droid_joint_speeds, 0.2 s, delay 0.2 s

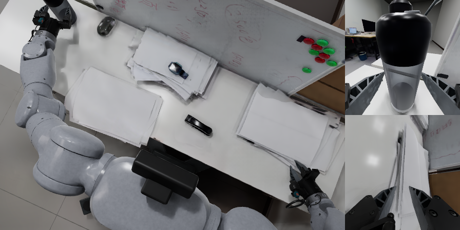R joints -44 -7 -29 -76 -10 -31 -31, 279 -425 51, 62 45 -65, 71 2 70, 29. L joints 81 -45 -91 -30 -47 -17 -24, 442 672 102, 90 32 -28, 33 -94 -1, 81. Camera 89 -1 1148, 15 7 -99, 43 -90 0

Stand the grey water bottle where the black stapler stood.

[0.22, 0.60, 0.19, -0.79, -0.04, 0.19, 0.60, 0.15, 0.07, 0.00, -0.03, -0.08, -0.05, 0.03, 0.02, 0.26]
